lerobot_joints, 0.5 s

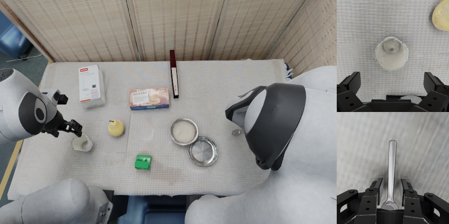R joints -7 14 -16 -153 16 166 -14, 370 -429 19, 0 1 -100, -93 -37 0, 25. L joints 29 -38 -13 -169 -9 123 -24, 251 330 181, -15 -4 -99, 6 -100 3, 85. Camera 77 -85 859, 40 4 -92, 6 -100 -2
{"right_j1.pos": -6.8, "right_j2.pos": 14.1, "right_j3.pos": -15.8, "right_j4.pos": -152.6, "right_j5.pos": 16.3, "right_j6.pos": 165.7, "right_j7.pos": -14.4, "right_grip.pos": 29, "left_j1.pos": 28.7, "left_j2.pos": -37.7, "left_j3.pos": -12.9, "left_j4.pos": -169.0, "left_j5.pos": -8.7, "left_j6.pos": 122.8, "left_j7.pos": -23.9, "left_grip.pos": 100}

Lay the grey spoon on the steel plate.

{"right_j1.pos": -6.1, "right_j2.pos": 14.0, "right_j3.pos": -16.5, "right_j4.pos": -152.7, "right_j5.pos": 15.2, "right_j6.pos": 165.7, "right_j7.pos": -13.4, "right_grip.pos": 0, "left_j1.pos": 28.7, "left_j2.pos": -37.8, "left_j3.pos": -12.9, "left_j4.pos": -169.0, "left_j5.pos": -8.7, "left_j6.pos": 122.8, "left_j7.pos": -23.9, "left_grip.pos": 100}
